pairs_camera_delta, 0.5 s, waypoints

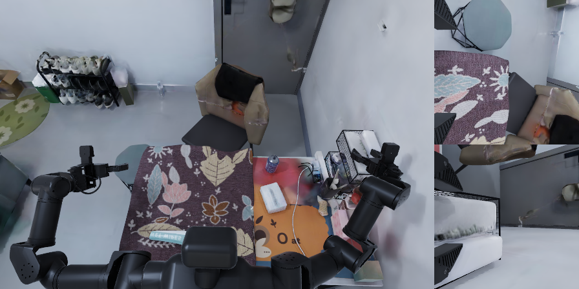R 668 32 1179, 5 -40 91, 100 4 -4, 76. L -462 98 1212, 25 -8 97, 97 -5 -25, 108. Camera 1321, -1 -55 -83

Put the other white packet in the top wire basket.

R: position x=+2 y=-37 z=-75 rotation rx=+4.2 ry=+3.7 rz=-4.0 grip=+30 | L: position x=+0 y=+0 z=+0 rotation rx=+0.0 ry=+0.0 rz=+0.0
